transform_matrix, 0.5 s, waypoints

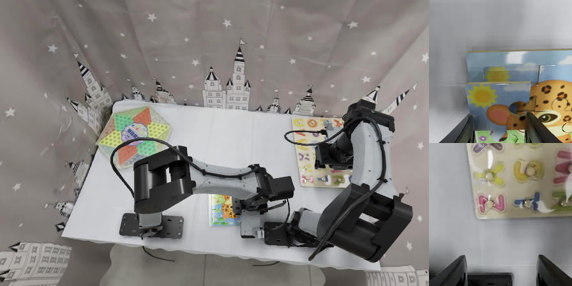R 190 -305 135, 0 0 -100, 0 -100 0, 54. L 70 -72 30, 0 0 -100, -8 100 0, 39. Camera -120 20 827, 47 3 -88, 6 -100 0
right matrix: 1.000 0.004 -0.003 0.190 0.004 -1.000 -0.003 -0.305 -0.003 0.003 -1.000 0.135; gripper: 0.054
left matrix: -0.996 -0.085 -0.003 0.070 -0.085 0.996 -0.002 -0.072 0.003 -0.001 -1.000 0.030; gripper: 0.039

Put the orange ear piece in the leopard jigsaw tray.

right gripper: 0.055
left matrix: -0.995 -0.100 -0.005 0.065 -0.100 0.995 0.015 -0.064 0.003 0.015 -1.000 0.020; gripper: 0.036
